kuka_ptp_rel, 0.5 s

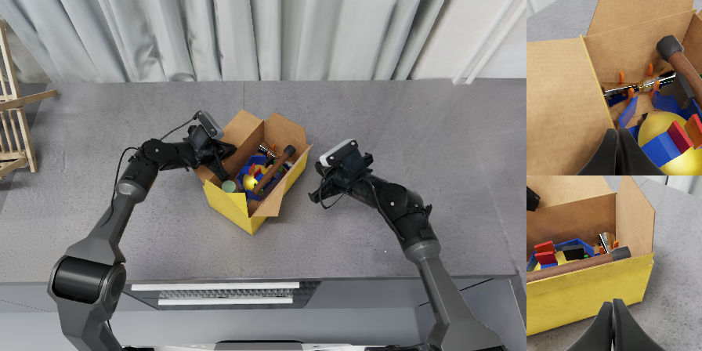R joints 9 82 -68 41 36 -51, 391 -139 178, 65 49 -58, 60 -80 0, 0. L joints -12 108 -91 -54 45 73, 469 67 130, 46 -67 -59, -83 -55 -2, 0. Camera 6 -14 864, 47 0 -88, 0 -100 0

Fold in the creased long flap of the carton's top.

R: PTP_REL {A1 4.97, A2 5.89, A3 -5.00, A4 -5.54, A5 -4.39, A6 7.19}
L: PTP_REL {A1 0.06, A2 0.15, A3 -0.22, A4 0.04, A5 0.09, A6 -0.04}
